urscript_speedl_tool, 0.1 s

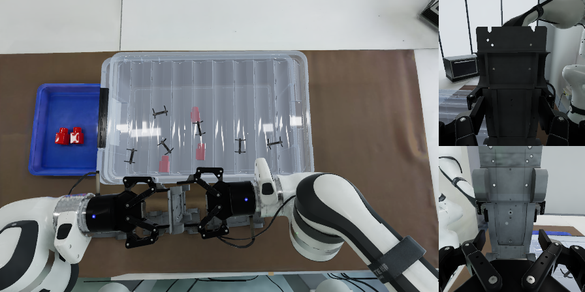R -91 531 -53, -100 0 -9, -9 0 100, 87. L -94 499 -55, 100 0 9, 9 1 -100, 67. Camera 858, 0 99 14, 100 0 0

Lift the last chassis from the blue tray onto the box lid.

speedl(in_tool([-0.002, -0.001, -0.004, 0.00, 0.00, 0.00]), a=5) # right
rq_move(0) # right
speedl(in_tool([0.000, 0.000, 0.000, 0.00, 0.00, 0.00]), a=5) # left
rq_move(175) # left
